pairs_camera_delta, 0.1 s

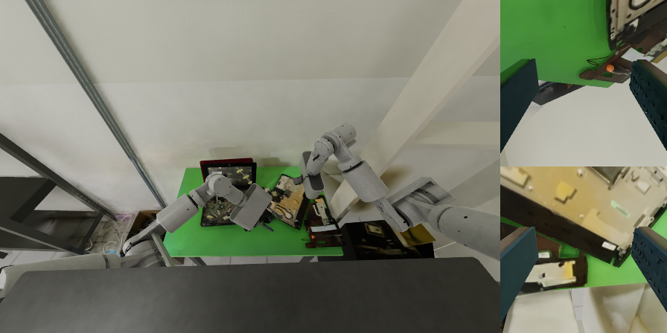R 238 97 760, 9 48 87, -8 -87 48, 57. L 103 234 708, 72 57 40, 58 -81 12, 56. Base. Camera 772, -1 -66 -75

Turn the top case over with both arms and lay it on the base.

R: position x=+3 y=-35 z=+19 rotation rx=+2.0 ry=-0.2 rz=-0.4 grip=+1 | L: position x=+0 y=+0 z=+0
